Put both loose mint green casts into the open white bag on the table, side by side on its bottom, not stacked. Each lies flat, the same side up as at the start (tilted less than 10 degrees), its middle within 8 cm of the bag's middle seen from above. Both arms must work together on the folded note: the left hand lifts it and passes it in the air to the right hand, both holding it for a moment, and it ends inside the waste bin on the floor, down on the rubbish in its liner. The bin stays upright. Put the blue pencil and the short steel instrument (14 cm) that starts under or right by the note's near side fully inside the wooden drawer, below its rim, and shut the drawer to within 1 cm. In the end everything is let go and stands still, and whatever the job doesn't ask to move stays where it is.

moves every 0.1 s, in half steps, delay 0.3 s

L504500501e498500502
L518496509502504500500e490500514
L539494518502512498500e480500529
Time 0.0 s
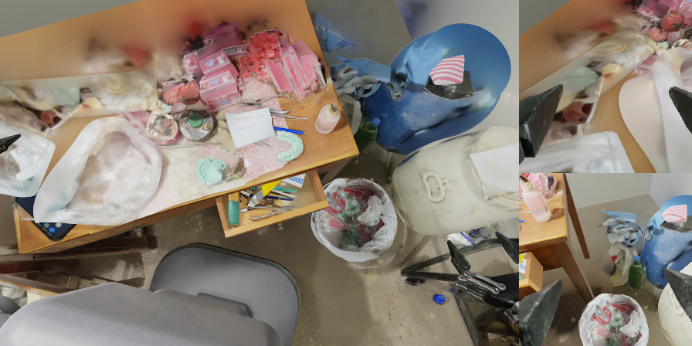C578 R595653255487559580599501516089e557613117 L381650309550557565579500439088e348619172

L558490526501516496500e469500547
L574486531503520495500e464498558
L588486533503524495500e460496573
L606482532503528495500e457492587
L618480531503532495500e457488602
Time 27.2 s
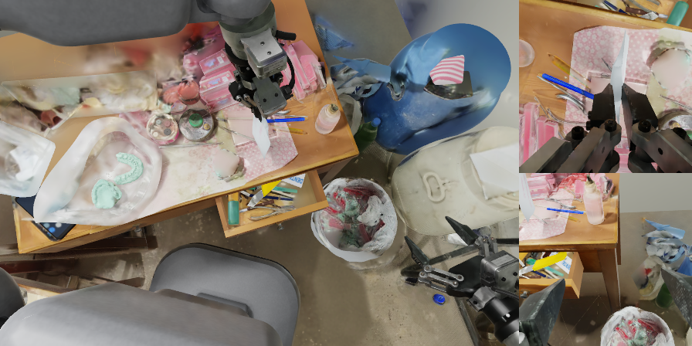C578 R571654259463554575590501544083e563607120 L504657309514596477412501453008e416552295

R386502523507462507500 L549482399482468489493
R410500518507470507500 L534488420487476492493
R431500512505478505500 L525492440491484493493
R465498507503490504500 L509498468495492497493
R484496504 L500502486
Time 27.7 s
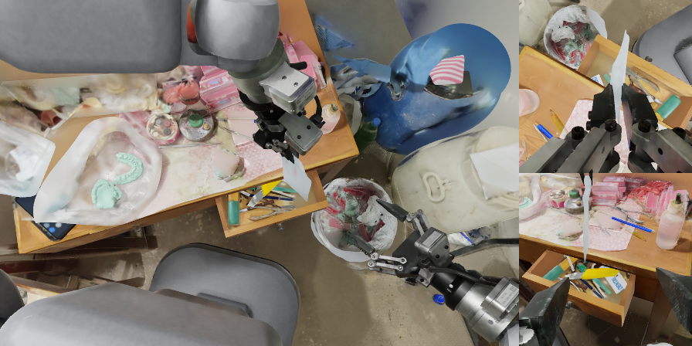C578 R544655265438548562571500571077e575607128 L518651287532590470431501428008e410553295

R496496503
R496496503
R496496503
R496496503
hold
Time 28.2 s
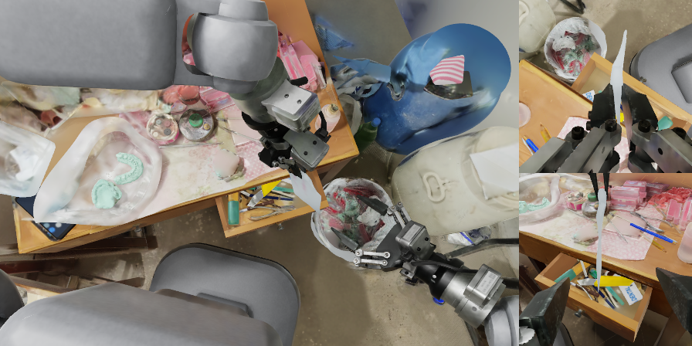C578 R538655266433547558565500576076e580607132 L520650281536588469435500424008e409554295

hold
hold
hold
hold
hold
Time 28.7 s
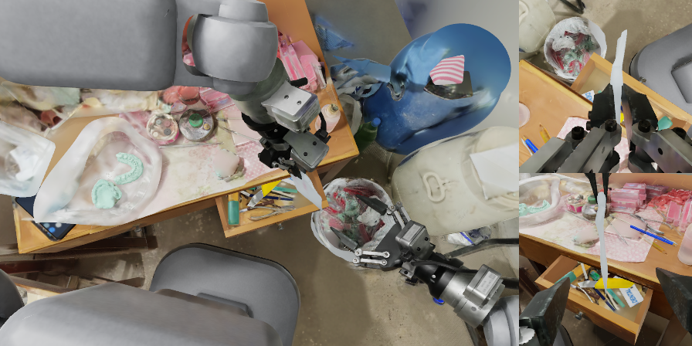C578 R538655266433546558566500575076e580606132 L520650281536588469435500424008e409554295

hold
R486510514
R470522527
R451532534
R442538541
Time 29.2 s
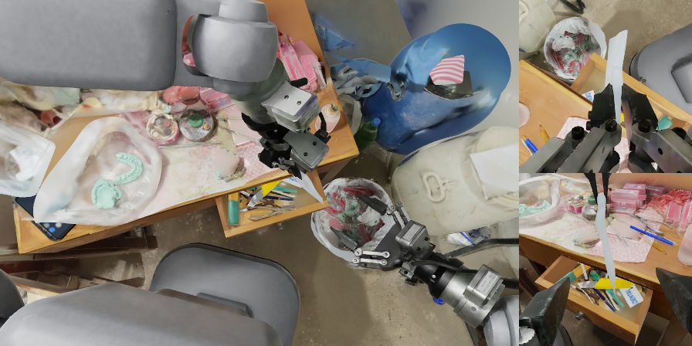C578 R538655267433546559566500575076e581606133 L520651281536588469435500424008e409554295

R449532534
R457526523
R477514512500498500460
R490504502500498500460
R500500500500500500460
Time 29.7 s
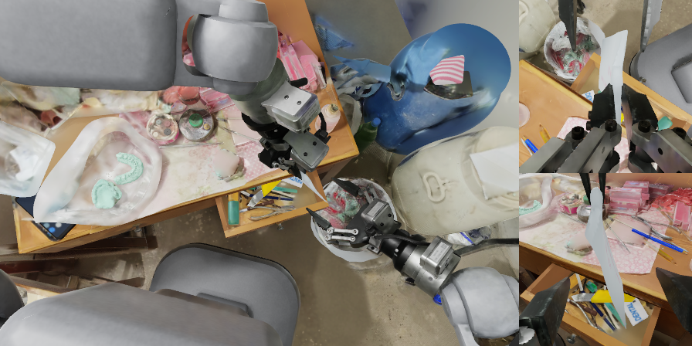C578 R527662276434546559566500575076e590605143 L520651281536588469435500424008e409554295

R500500500500500500460
R500500500500500500464
R500500500500500500476
R500500500500500500493
R500502500500500500492
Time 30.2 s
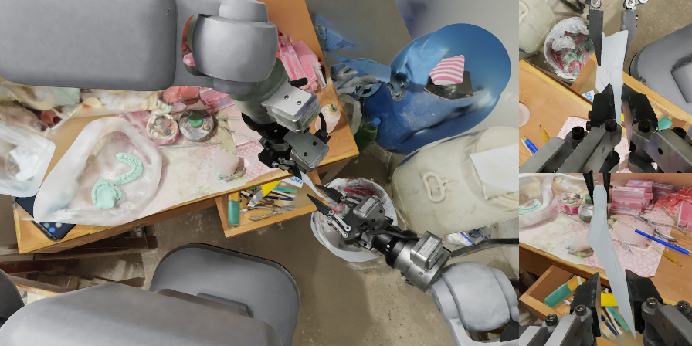C578 R525663277433546558566500575016e592604146 L520651281536588469435500424008e409554295

R500502500500500500492
hold
hold
hold
hold
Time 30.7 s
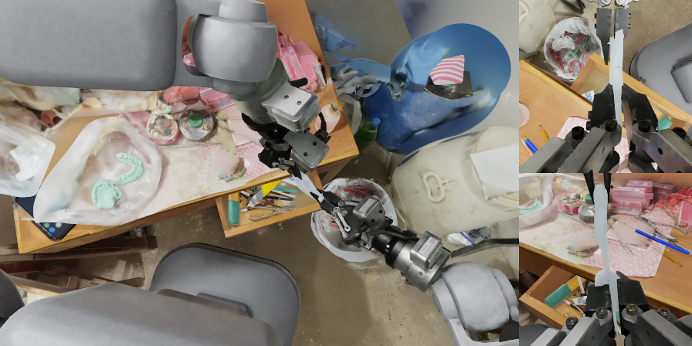C578 R525663277433546558566500576009e592605146 L520651281536588469435500424008e409554295

hold
hold
hold
hold
hold
hold
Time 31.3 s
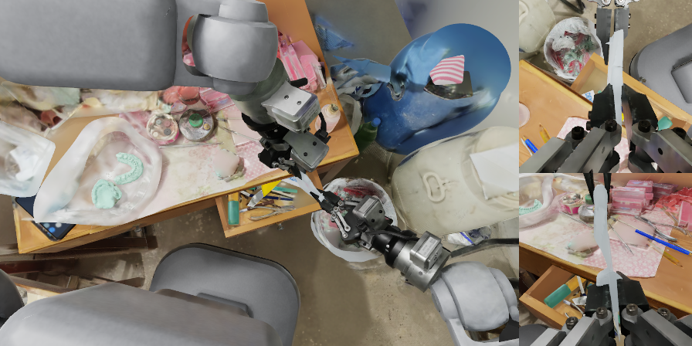C578 R525663277433546558566500576009e592605146 L520651281536588469435500424008e409554295

hold
hold
L500500500500500502521
L500500500500500500521
L502500502500500500517
L502498502500500500506
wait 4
